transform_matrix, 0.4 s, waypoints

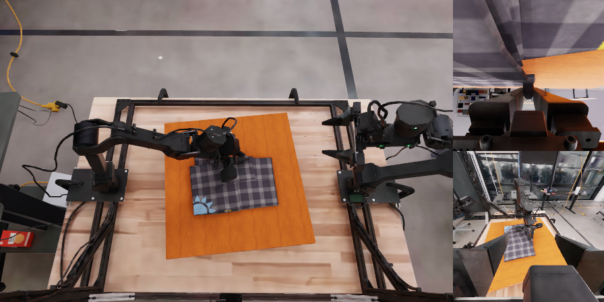R 25 -240 374, 12 94 -33, 99 -13 0, 80. L 72 -33 128, 10 -81 -58, 99 13 -1, 12. Camera -307 19 1024, 41 0 -91, 1 -100 0
right matrix: 0.041 0.992 0.121 0.025 0.323 -0.128 0.938 -0.240 0.946 0.001 -0.325 0.374; gripper: 0.080
left matrix: -0.079 0.992 0.100 0.072 0.575 0.128 -0.808 -0.033 -0.814 -0.006 -0.581 0.128; gripper: 0.012

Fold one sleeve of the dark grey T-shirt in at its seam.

right matrix: 0.045 0.991 0.124 0.025 0.318 -0.132 0.939 -0.240 0.947 -0.003 -0.321 0.374
left matrix: -0.072 0.994 0.083 0.122 0.583 0.109 -0.805 -0.053 -0.810 -0.010 -0.587 0.138; gripper: 0.000
